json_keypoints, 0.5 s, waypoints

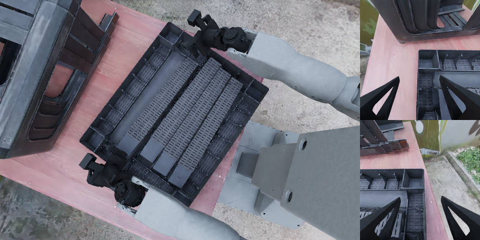R 494 -357 108, 73 -20 -66, -27 -96 -1, 89. L 647 153 115, 73 -22 -65, -28 -96 1, 89. Camera 397 37 967, 4 -11 -99, -95 -32 -1
{"right": {"points": [406.3, -333.3, 187.0, 508.4, -304.5, 108.8, 478.6, -409.4, 107.4]}, "left": {"points": [559.7, 178.8, 192.7, 631.9, 100.1, 115.4, 662.4, 204.9, 114.3]}}

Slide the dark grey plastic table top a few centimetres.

{"right": {"points": [409.4, -341.6, 184.8, 510.5, -314.2, 104.7, 479.8, -418.8, 104.4]}, "left": {"points": [564.9, 180.9, 187.2, 636.7, 103.1, 108.7, 667.0, 207.9, 108.3]}}
